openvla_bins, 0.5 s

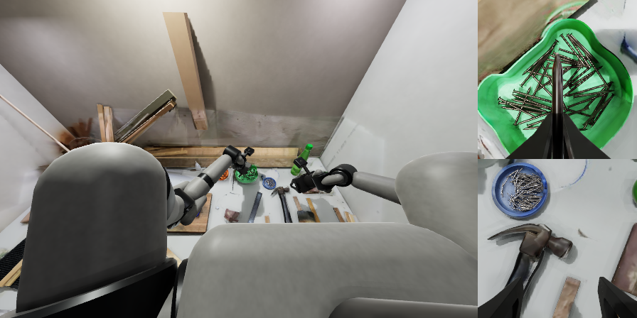R 282 120 653, -21 27 94, 90 -31 30, 56. L 35 63 778, 31 36 88, 77 44 -45, 8. Base. Camera 677, 0 -70 -72

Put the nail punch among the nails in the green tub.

128 128 128 128 128 128 160 134 139 148 124 127 136 0 128 128 128
